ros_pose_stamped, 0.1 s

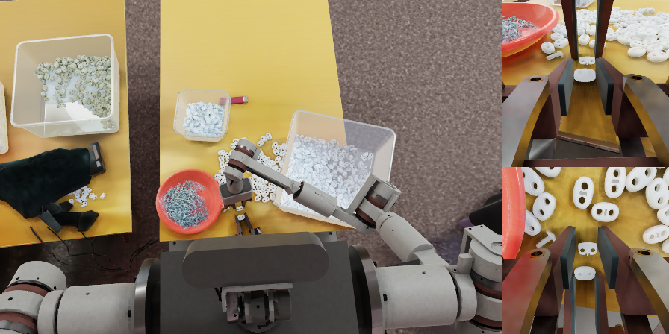R 292 37 15, 0 0 -100, 22 -98 0, 21. L 242 28 16, 90 21 -38, 23 -97 0, 21. Camera 4 3 1302, 30 -1 -95, -6 -100 -1
right_pose: {position: {x: 0.2916, y: 0.0366, z: 0.0151}, orientation: {x: -0.994, y: -0.110, z: 0.001, w: 0.001}}
right_gripper: {position: 0.0205}
left_pose: {position: {x: 0.2421, y: 0.0277, z: 0.0157}, orientation: {x: -0.826, y: -0.096, z: -0.551, w: 0.065}}
left_gripper: {position: 0.0209}

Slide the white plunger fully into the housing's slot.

right_gripper: {position: 0.0118}
left_pose: {position: {x: 0.2422, y: 0.0279, z: 0.0157}, orientation: {x: -0.826, y: -0.096, z: -0.551, w: 0.065}}
left_gripper: {position: 0.0157}
